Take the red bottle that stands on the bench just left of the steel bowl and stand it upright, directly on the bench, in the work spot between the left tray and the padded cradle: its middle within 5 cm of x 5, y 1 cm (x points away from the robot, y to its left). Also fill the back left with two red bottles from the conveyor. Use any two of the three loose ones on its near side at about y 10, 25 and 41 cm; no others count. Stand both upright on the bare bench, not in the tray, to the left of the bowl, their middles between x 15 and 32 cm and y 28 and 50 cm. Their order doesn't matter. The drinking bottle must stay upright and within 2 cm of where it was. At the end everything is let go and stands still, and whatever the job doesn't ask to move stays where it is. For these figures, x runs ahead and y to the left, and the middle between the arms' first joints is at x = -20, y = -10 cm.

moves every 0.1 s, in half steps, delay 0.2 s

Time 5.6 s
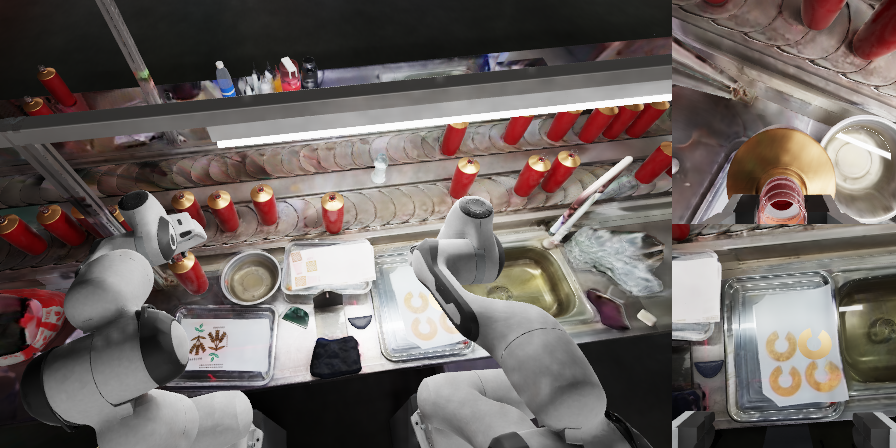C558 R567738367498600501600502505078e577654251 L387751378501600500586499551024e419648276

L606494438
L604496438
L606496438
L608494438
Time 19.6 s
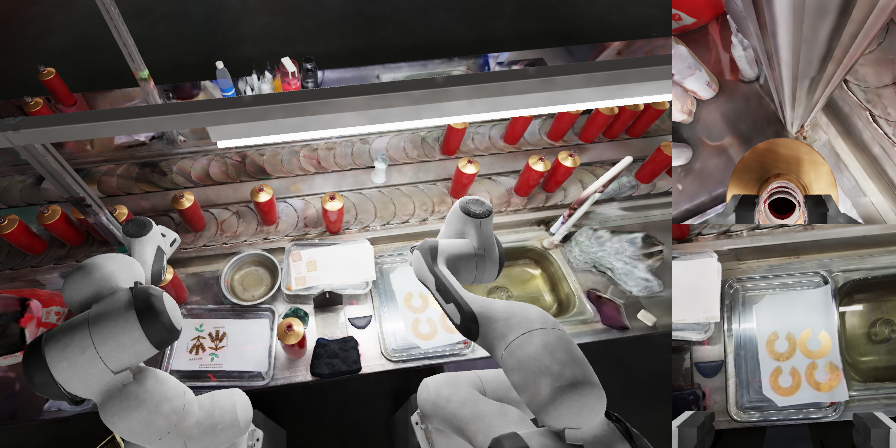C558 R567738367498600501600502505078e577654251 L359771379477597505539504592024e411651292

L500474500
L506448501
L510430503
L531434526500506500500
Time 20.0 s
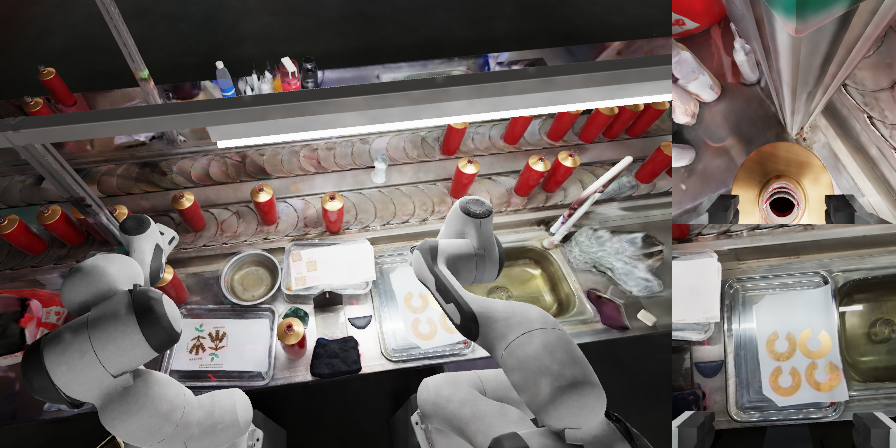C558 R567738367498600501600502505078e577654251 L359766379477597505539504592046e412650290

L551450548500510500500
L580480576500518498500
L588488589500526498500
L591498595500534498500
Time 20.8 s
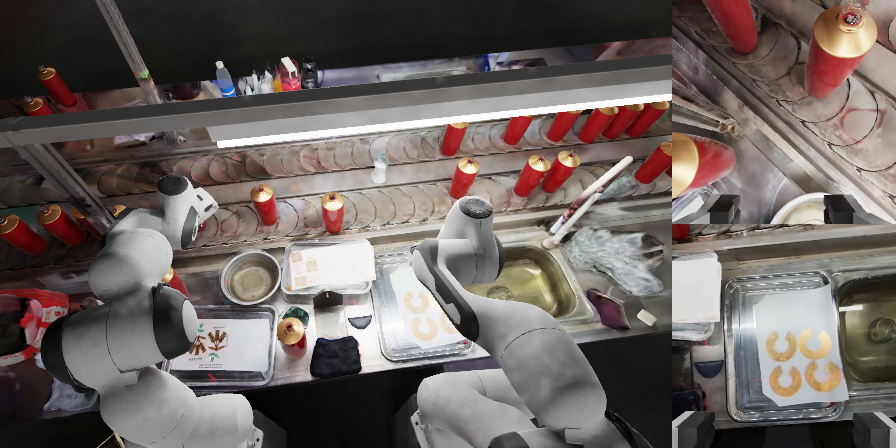C558 R567738367498600501600502505078e577654251 L392754411482597516574503568046e417653299

L589500595502548498500
L589502595502546498500
L591500597502544498500
L584500590500538498500
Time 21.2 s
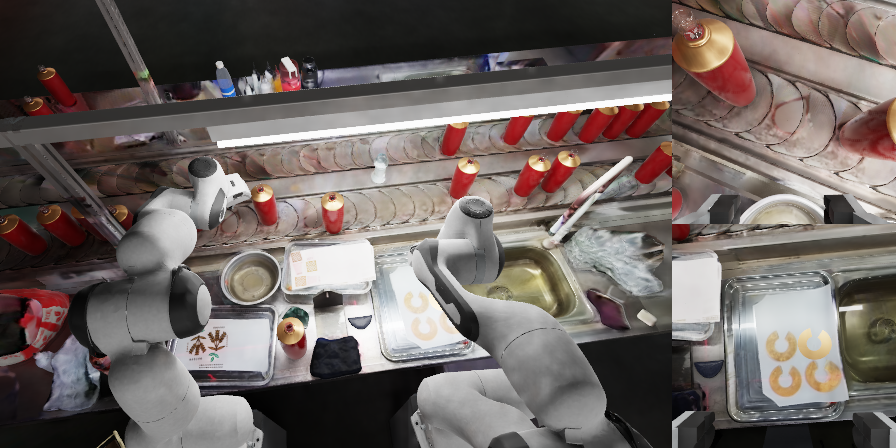C558 R567738367498600501600502505078e577654251 L412755431490597523593501537046e419659312

L577500582500534498500
L559498565500528500500
L548500552502522500500
L528498532500512500500
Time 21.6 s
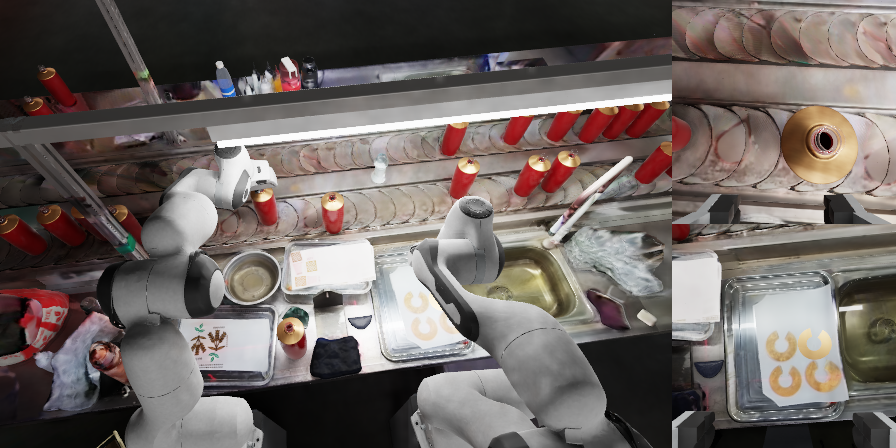C558 R567738367498600501600502505078e577654251 L427755446496597525599500515046e420666321

L518498520
L505498509
L504498504
hold
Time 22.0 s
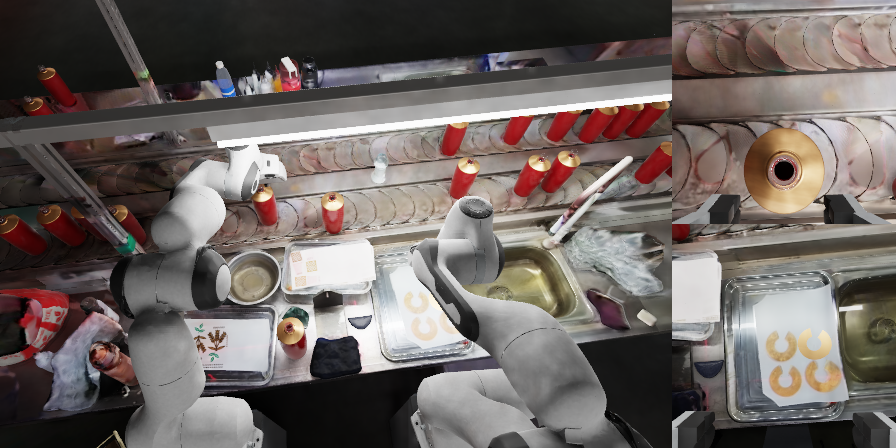C558 R567738367498600501600502505078e577654251 L431755451497597525599500510046e421670326

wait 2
L500514504
L497526508
L497530510
L499522510
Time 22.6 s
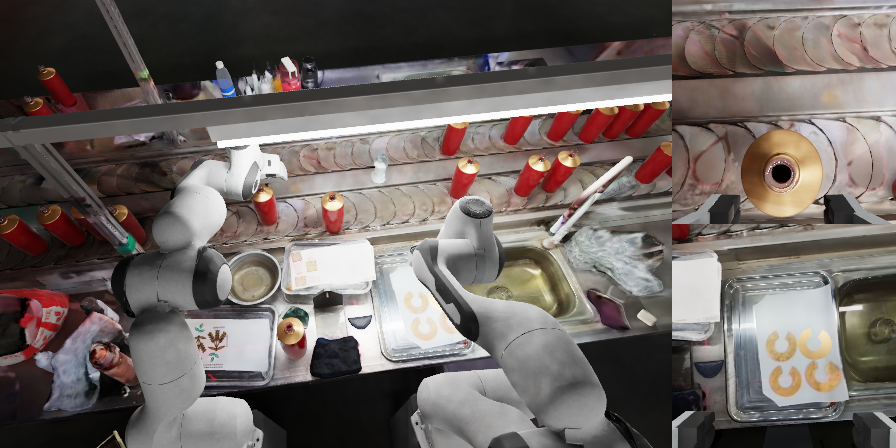C558 R567738367498600501600502505078e577654251 L431758451497597525599500510046e421671327

L501512506
L499512506
L499514506
L499514506
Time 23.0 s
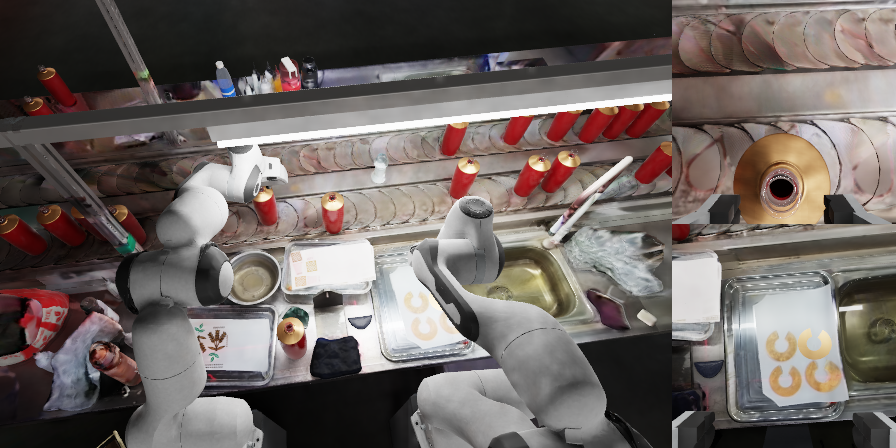C558 R567738367498600501600502505078e577654251 L431762453497597525599500510046e421673329

L499512506
L500508504
L500504504
hold
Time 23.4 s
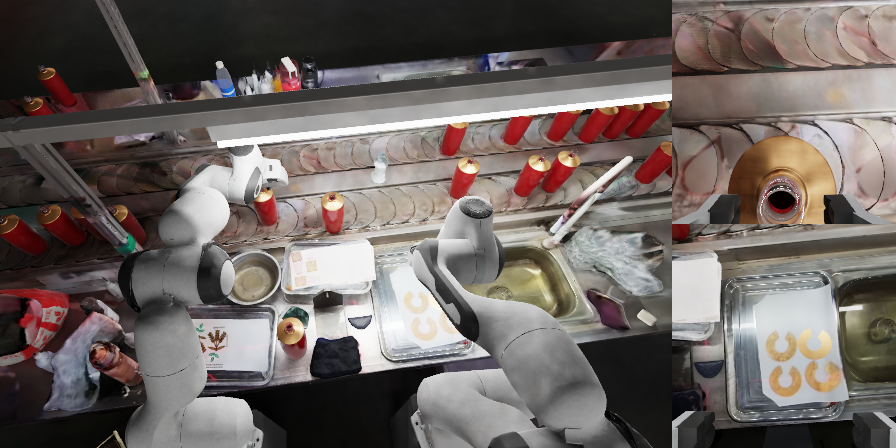C558 R567738367498600501600502505078e577654251 L430765454497597525599500510046e421674330

hold
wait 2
L500500500502500500460
L500500500502500500460
L500500498500500500470
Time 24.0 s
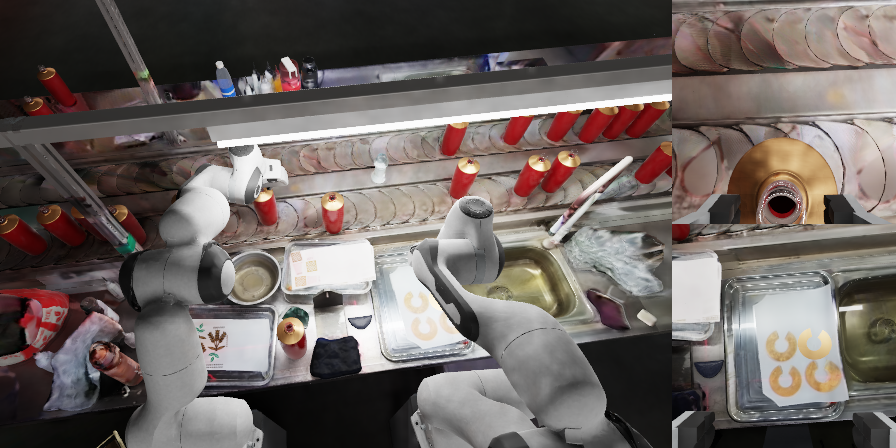C558 R567738367498600501600502505078e577654251 L430764454497597526599500510027e421675331

L500500498500500500477
L500500498500500500477
L500500498500500500477
L500488498
L500476498
L493450491
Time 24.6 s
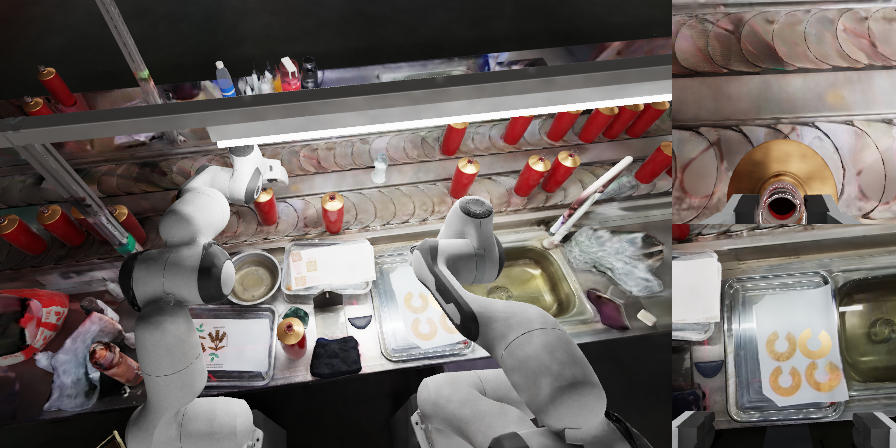C558 R567738367498600501600502505078e577654251 L430764453497597525599500510024e421673329

L488428486
L467434454500498498490
L452452430498496498490
L435478402498494498490
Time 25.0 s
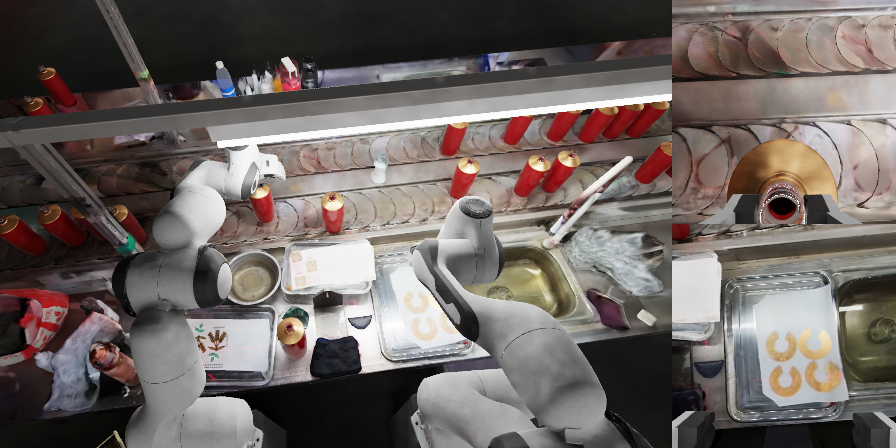C558 R567738367498600501600502505078e577654251 L427753450496597525599501511024e420668323

L430486397500494498490
L428492393500494500490
L430494395500492500490
L432492397500492498490
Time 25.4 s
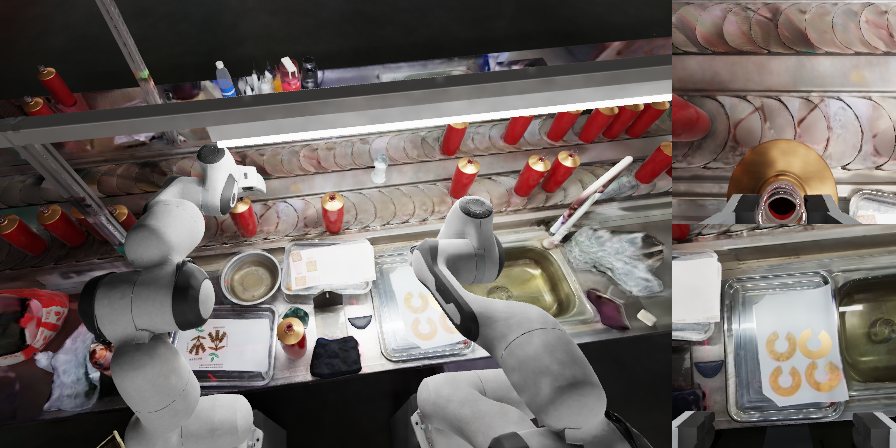C558 R567738367498600501600502505078e577654251 L410751425495597522598501518024e418656305

L430492395500492498490
L428492395500494500490
L430492397502494500490
L438504410502494500490
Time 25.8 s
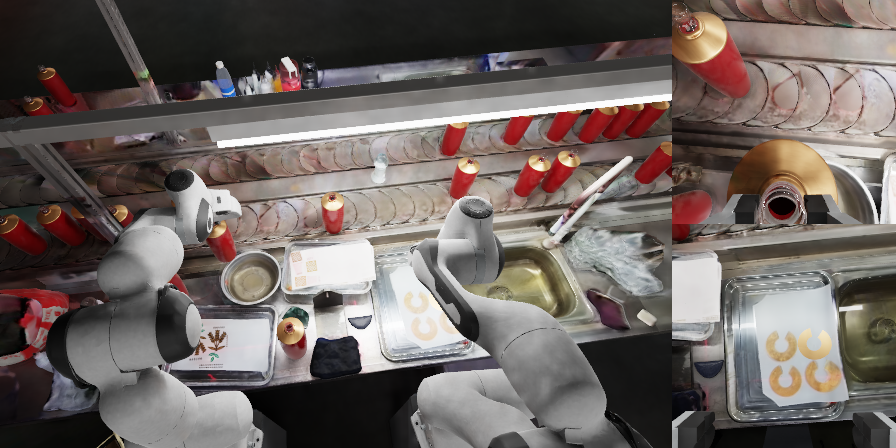C558 R567738367498600501600502505078e577654251 L396751405494598520597501523024e418650291

L441516419502496500490
L460540447
L475554469502500500490
L493560495
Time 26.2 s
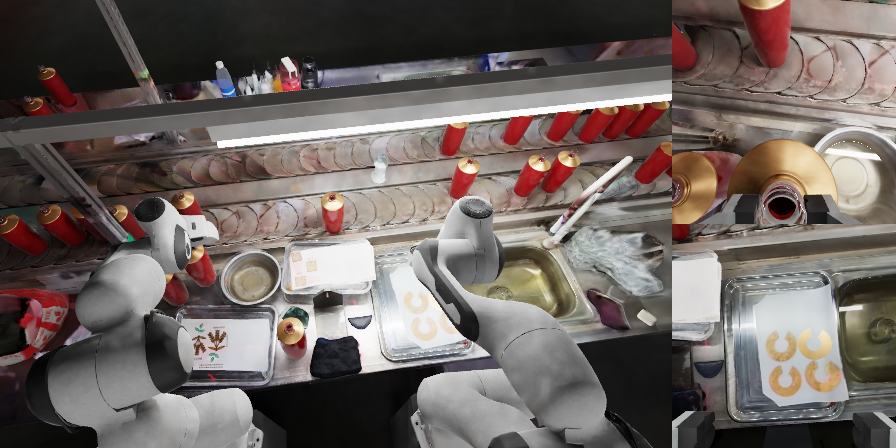C558 R567738367498600501600502505078e577654251 L384758386493598519596501527024e418648283

L497556508
L497534510
L499518506
L499500506
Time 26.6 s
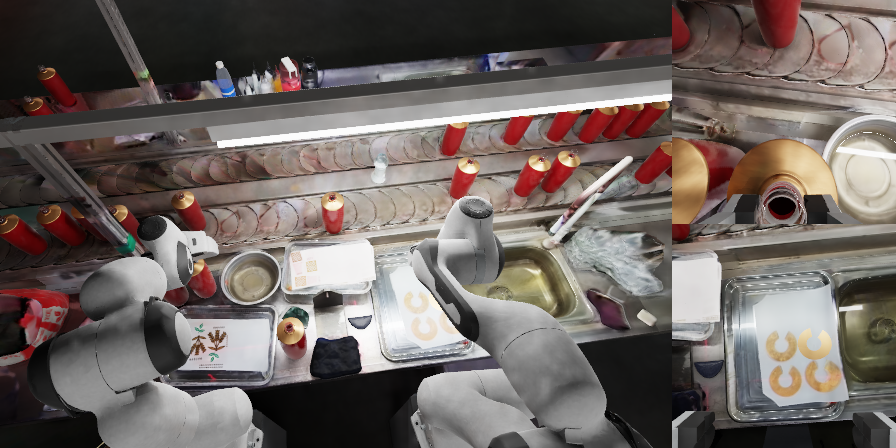C558 R567738367498600501600502505078e577654251 L383769385494598519596501527024e416649287

L499496506
L497496508
L497494508
L497494508
L499494506
L500496504
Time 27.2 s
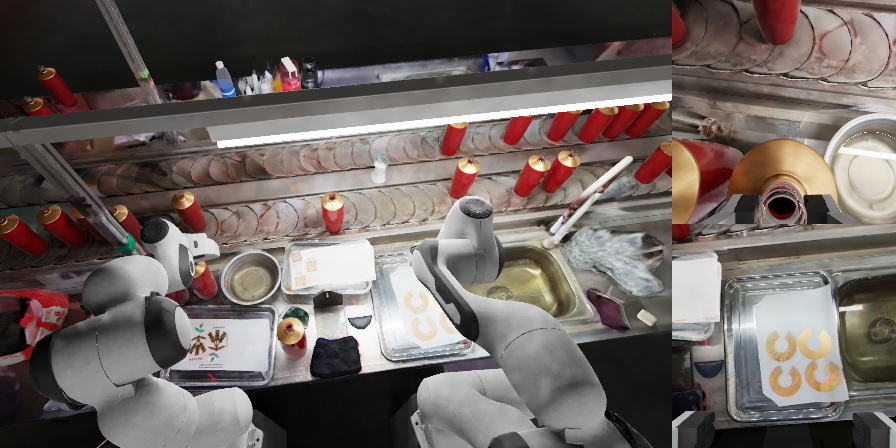C558 R567738367498600501600502505078e577654251 L383769385493598520596501527024e415650289

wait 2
L500504500
L500508500
L500510500
L500508502
L500506502
